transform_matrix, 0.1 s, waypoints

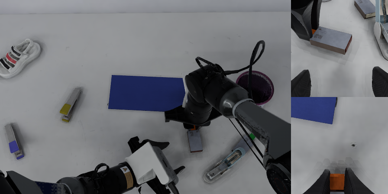R 331 -109 33, -1 0 -100, 10 -99 0, 12. L 246 -51 46, 43 -76 -48, -87 -49 -1, 59. Camera 1 8 868, 44 0 -90, -1 -100 0
right matrix: 0.995 0.101 -0.005 0.331 0.101 -0.995 0.001 -0.109 -0.005 -0.001 -1.000 0.033; gripper: 0.012
left matrix: 0.233 -0.870 0.435 0.246 -0.424 -0.493 -0.760 -0.051 0.875 -0.007 -0.483 0.046; gripper: 0.059

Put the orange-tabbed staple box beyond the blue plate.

right matrix: 0.993 -0.117 0.000 0.322 -0.117 -0.993 0.000 -0.108 0.000 0.000 -1.000 0.035; gripper: 0.008
left matrix: 0.210 -0.884 0.417 0.255 -0.418 -0.467 -0.779 -0.035 0.884 -0.011 -0.468 0.049
